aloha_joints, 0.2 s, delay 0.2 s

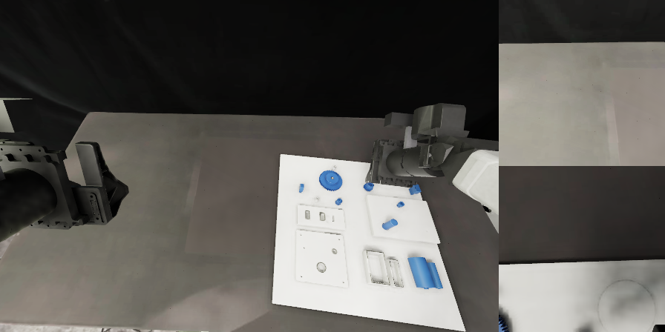R joints -8 117 90 -32 0 0, 466 -317 49, 50 -7 -86, -14 -99 0, 36. L joints -1 72 73 -40 1 0, 344 243 236, 78 -3 -62, -3 -100 1, 74. Camera 212 8 533, 52 1 -85, 1 -100 0
[-0.019, 1.250, 1.270, -0.692, 0.013, 0.005, 1.00, -0.144, 2.049, 1.565, -0.562, 0.001, 0.000, 0.49]

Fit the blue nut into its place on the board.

[-0.019, 1.250, 1.270, -0.692, 0.013, 0.005, 1.00, -0.142, 2.090, 1.571, -0.567, 0.009, 0.007, 0.49]
